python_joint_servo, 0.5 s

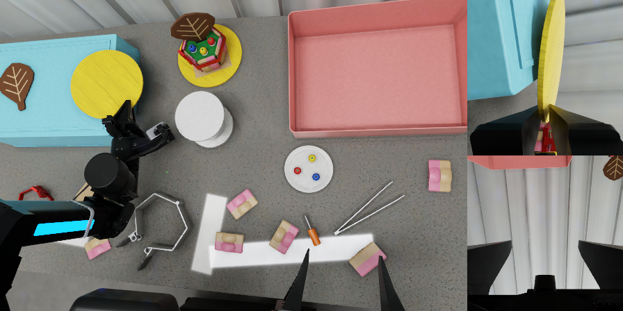R joints 0 3 1 0 4 -2, 248 -257 278, 100 -4 -9, 4 100 2, 84. L joints -19 143 55 76 -25 93, 511 159 95, 97 13 -22, 24 -11 96, 9. Camera 322 -210 726, 13 21 -97, 3 -98 -21
right.servo_j([0.007, 0.059, 0.010, 0.005, 0.064, -0.027])
right.gripper.move(0.084)
left.servo_j([-0.329, 2.504, 0.954, 1.327, -0.441, 1.614])
left.gripper.move(0.009)

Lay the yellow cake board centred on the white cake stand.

left.servo_j([-0.319, 2.504, 0.916, 1.544, -0.392, 1.590])
left.gripper.move(0.000)
